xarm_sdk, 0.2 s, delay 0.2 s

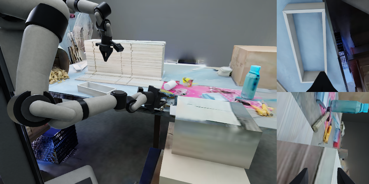R 493 -220 125, 97 -1 -26, 26 2 97, 28. L 349 145 261, -8 16 -98, -91 -41 1, 0. Camera 31 -720 440, 49 78 -39, 85 -53 0
right.set_servo_cartesian([493.1, -219.9, 124.8, 105.1, 1.2, 89.7])
right.set_gripper_position(262)
left.set_servo_cartesian([348.5, 145.2, 261.2, 179.5, 10.1, -66.0])
left.set_gripper_position(0)

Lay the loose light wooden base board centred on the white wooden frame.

right.set_servo_cartesian([490.7, -211.6, 87.4, 111.8, 0.7, 93.8])
right.set_gripper_position(373)
left.set_servo_cartesian([348.6, 145.3, 261.4, 179.5, 10.0, -66.0])
